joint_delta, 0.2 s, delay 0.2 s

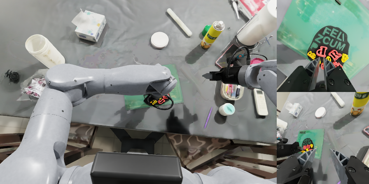R joints 4 -3 -25 -104 98 44 13, 391 -286 161, 31 49 -82, 29 -87 -41, 37. L joints 27 -80 5 -88 -162 -38 77, 313 -74 32, 0 0 -100, 74 -67 0, 9. Camera 103 0 825, 28 2 -96, 5 -100 0

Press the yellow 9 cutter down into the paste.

R500500500500500500500499 L509447494573498500494499
